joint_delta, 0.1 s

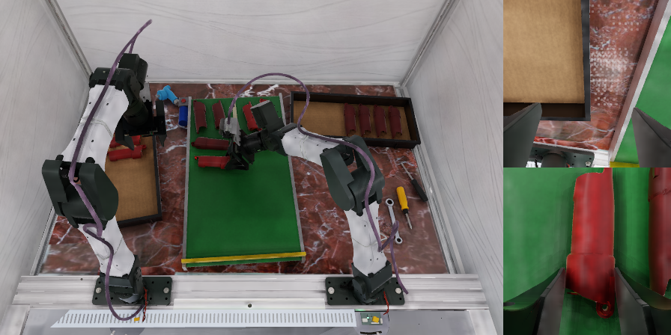R joints 32 123 85 -10 -48 -36, 372 66 62, -2 87 -49, 100 0 -4, 40. L joints -5 105 104 -76 -4 -14, 354 279 183, 23 3 -97, 16 -99 0, 74. Camera -182 6 952, 51 -1 -86, 0 -100 1

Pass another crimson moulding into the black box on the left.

R548339398558644656475 L500500500500500500501
